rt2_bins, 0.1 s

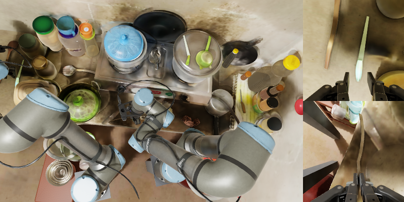R 307 -62 52, -3 17 -98, 100 9 -2, 7. L 635 535 77, 0 -1 -100, -12 -99 1, 38. Camera 76 9 1203, 25 -16 -96, -21 -97 11

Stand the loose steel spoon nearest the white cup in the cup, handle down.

0 127 127 135 127 136 103 254 128 128 128 128 128 128 145
